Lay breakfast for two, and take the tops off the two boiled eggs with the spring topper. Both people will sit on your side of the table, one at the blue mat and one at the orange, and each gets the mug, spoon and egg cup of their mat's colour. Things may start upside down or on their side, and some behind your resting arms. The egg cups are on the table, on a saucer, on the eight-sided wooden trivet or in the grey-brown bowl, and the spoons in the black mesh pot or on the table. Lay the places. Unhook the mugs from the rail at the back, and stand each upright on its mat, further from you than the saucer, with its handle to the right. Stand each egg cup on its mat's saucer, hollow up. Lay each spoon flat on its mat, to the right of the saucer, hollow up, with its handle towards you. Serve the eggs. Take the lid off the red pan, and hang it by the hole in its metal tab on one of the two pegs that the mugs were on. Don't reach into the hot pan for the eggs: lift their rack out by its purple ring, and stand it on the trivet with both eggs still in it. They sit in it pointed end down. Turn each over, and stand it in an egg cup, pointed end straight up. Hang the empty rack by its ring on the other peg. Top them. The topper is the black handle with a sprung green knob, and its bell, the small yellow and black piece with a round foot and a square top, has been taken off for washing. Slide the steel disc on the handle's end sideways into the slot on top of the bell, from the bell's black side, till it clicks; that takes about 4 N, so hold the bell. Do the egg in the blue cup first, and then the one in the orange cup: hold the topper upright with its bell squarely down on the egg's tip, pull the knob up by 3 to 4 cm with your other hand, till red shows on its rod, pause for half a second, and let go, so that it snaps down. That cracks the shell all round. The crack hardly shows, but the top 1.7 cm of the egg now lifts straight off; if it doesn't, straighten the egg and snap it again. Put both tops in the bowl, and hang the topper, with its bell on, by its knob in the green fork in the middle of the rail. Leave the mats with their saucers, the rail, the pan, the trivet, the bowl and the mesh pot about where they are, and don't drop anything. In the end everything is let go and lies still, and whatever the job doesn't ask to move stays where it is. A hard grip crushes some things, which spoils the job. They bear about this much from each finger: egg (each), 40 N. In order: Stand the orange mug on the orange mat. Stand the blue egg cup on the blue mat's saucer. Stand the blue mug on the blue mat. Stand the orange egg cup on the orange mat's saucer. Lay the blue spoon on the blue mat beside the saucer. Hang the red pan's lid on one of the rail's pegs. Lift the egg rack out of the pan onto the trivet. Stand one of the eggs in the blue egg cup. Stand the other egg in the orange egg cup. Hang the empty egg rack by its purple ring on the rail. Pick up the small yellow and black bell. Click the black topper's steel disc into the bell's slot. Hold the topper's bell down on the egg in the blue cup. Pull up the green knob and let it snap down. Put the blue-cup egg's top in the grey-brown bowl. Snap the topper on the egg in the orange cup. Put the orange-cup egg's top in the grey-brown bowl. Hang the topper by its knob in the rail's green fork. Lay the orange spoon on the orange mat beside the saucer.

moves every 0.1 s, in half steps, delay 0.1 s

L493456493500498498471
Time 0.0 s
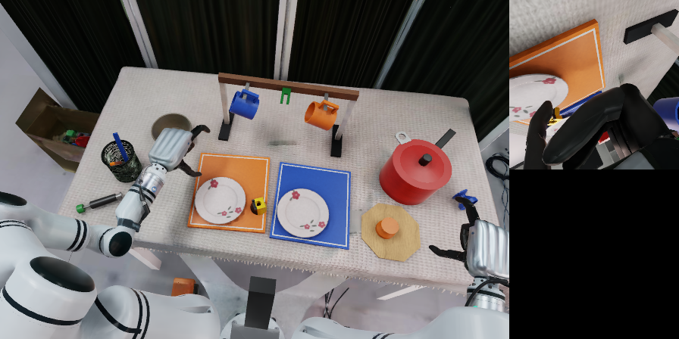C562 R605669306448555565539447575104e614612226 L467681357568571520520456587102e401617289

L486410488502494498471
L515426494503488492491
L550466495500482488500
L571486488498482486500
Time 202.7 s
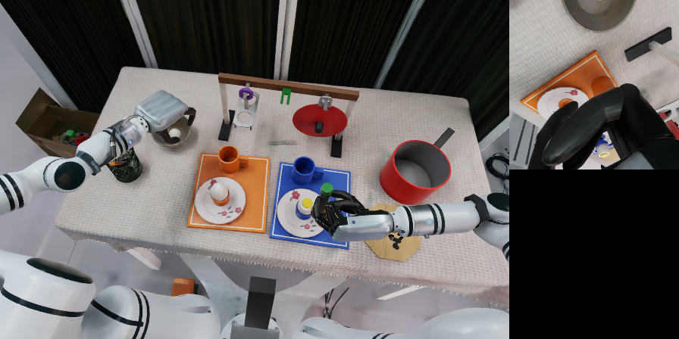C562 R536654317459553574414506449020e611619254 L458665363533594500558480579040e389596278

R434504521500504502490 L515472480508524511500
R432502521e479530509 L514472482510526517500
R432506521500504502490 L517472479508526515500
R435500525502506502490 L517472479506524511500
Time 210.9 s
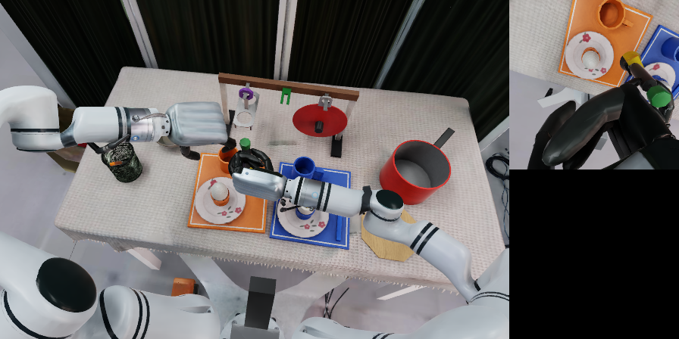C562 R498655344486550585402505481020e597631267 L478645335509599487597495526046e403556287

R535500552503522495490 L496530503482486488500
R528508561500524498490 L497532505480484489500
R524508561500522498490 L495534505481484491500
R526510557500520502490 L494532503480486489500
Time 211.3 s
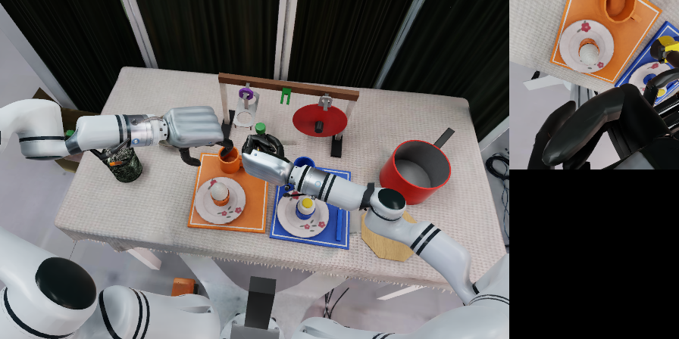C562 R506656355502550587400508498020e596633265 L477651336519595475593491537046e401562291

R532514556499520506490 L494534503480484489500
R531516552499518508490 L494532503483486490500
R535514550501518510490 L496532503482486488500
R537516549502518512490 L495534505482484488500
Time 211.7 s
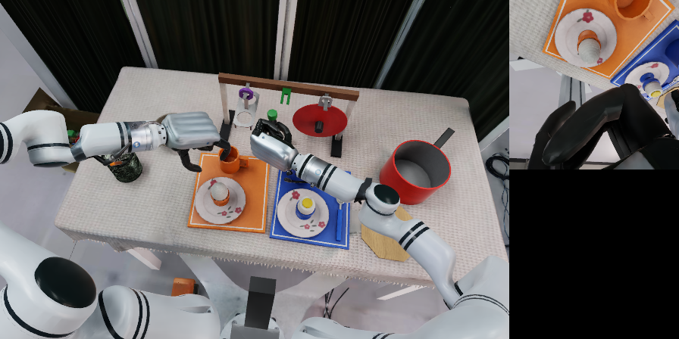C562 R513660367513550586401505512020e590637266 L477658337529589465588490547046e400569293

R539516547500516512490 L494532503482484488500
R520506526499508508490 L494536503478482487500
R499494506 L495544505474480483500
R492492499 L493550505472478484500
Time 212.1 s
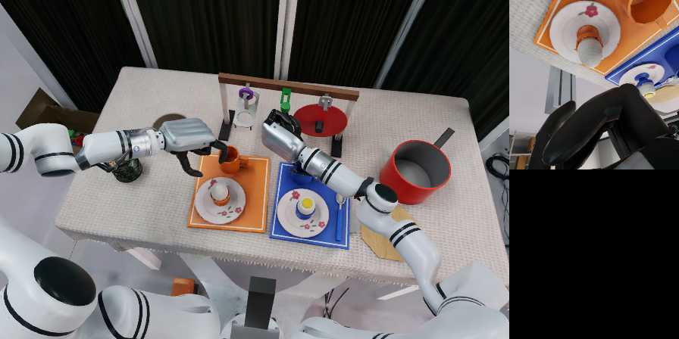C562 R520663374518551584402500521020e585641265 L476665337542580456580490559046e399577295

R494492501 L492550503474478483500
R496494501 L494546503476480485500
L494538503478482487500
L497530505483486490500
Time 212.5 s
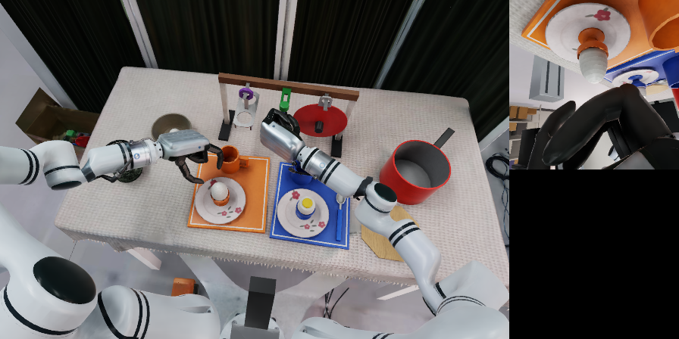C562 R519662374517551585402499520020e585641265 L474674338557565450570494572046e400587297

L496518503491492495500
L498514500493494495500
L498514502493492493500
L496518503491492495500
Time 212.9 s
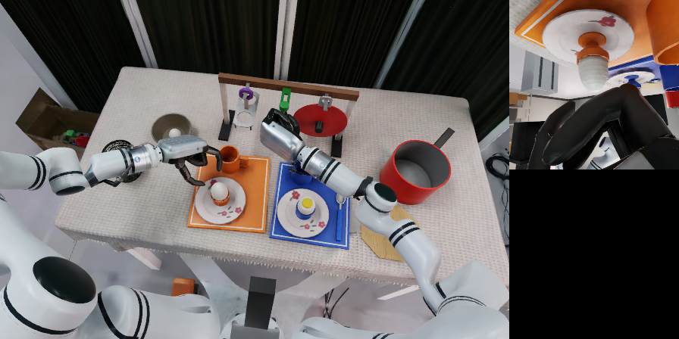C562 R519662374517551585402499520020e585640266 L474678339563558449565497576046e400592298

L496514503491492495500
L496514503491494495500
L498514500491494495500
L498512500495496497500
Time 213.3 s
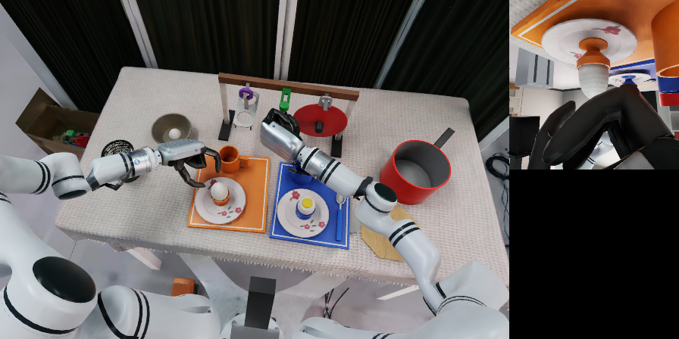C562 R519662374517551585402499520020e585640266 L473681339568552448561500579046e401595298

Re507494505 L500504500
Re507494505
hold
hold
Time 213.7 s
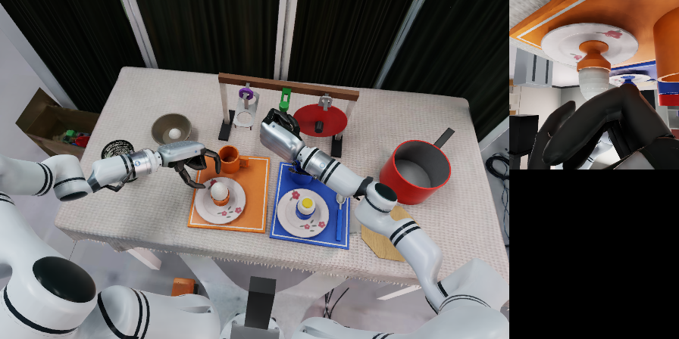C562 R519662374517551585402499520020e586640266 L473682339569551448560500580046e401597298

hold
hold
hold
hold
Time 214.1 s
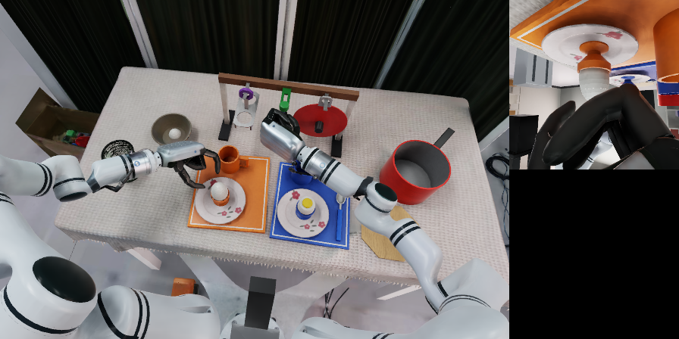C562 R519662374517551585402499520020e586640266 L473682339569551448560500580046e401597298

hold
L513512490
L528522480500498500500
L529522478
